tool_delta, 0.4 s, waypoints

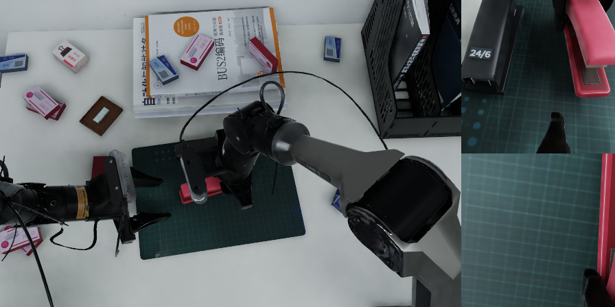R -4 823 280, -16 99 -5, -29 1 96, 25. L -122 806 243, 81 54 23, 28 0 -96, 57. Camera 854, 0 93 38, 100 0 0

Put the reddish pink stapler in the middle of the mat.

R497502511498500500489 L500500500500500500499
